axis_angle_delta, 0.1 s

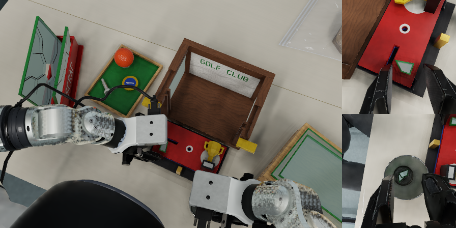R 187 -61 106, -13 49 -86, 96 26 1, 32. L 245 65 47, 30 -60 -74, -89 -45 0, 34. Camera 99 -34 681, 32 17 -93, 46 -89 0

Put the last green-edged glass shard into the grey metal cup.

right position: 0.2 -0.1 0.9; rotation: -0.12 -0.07 -0.99 0.6; gripper: 3.2
left position: 0.2 0.1 -0.5; rotation: 0.44 -0.84 -0.33 0.6; gripper: 3.4
